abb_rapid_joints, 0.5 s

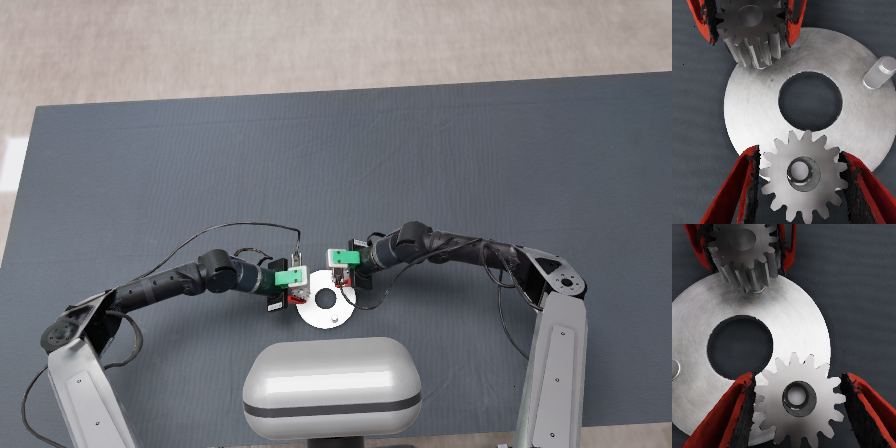R joints 17 150 -82 -7 -44 -27, 434 -28 52, 2 64 -77, 100 -2 1, 42. L joints -16 144 -75 7 44 30, 404 64 49, -1 -64 -77, -100 2 0, 42. Camera 75 -12 1193, 39 -1 -92, -7 -100 -2
T_ROB_R: MoveAbsJ [16.9,149.9,-82.1,-7.1,-43.5,-26.9], vmax, fine, tool0;
T_ROB_R: g_MoveTo 41.7;
T_ROB_L: MoveAbsJ [-15.6,143.6,-75.5,6.9,43.6,30.0], vmax, fine, tool0;
T_ROB_L: g_MoveTo 41.9;

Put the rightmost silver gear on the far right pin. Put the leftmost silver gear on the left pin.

T_ROB_R: MoveAbsJ [15.3,150.7,-84.3,-6.9,-42.9,-28.9], vmax, fine, tool0;
T_ROB_R: g_MoveTo 26.0;
T_ROB_L: MoveAbsJ [-13.8,144.4,-77.6,7.2,42.8,31.7], vmax, fine, tool0;
T_ROB_L: g_MoveTo 25.9;
